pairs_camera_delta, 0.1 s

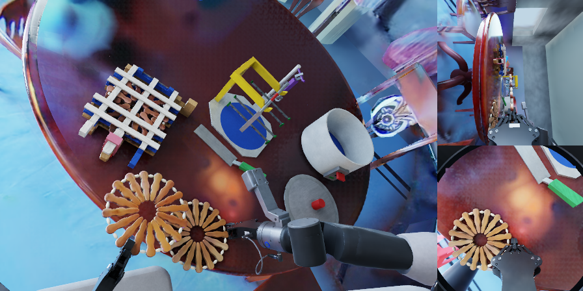R 30 208 792, -52 14 84, 84 -10 54, 0. L -169 189 580, 36 -70 62, 46 -45 -77, 6. Camera 697, 46 -44 -77

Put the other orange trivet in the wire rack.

R: position x=-26 y=+1 z=-18 rotation rx=-0.1 ry=-0.9 rz=+0.1 | L: position x=+2 y=-1 z=-2 rotation rx=+0.3 ry=+0.4 rz=+0.1 grip=-6
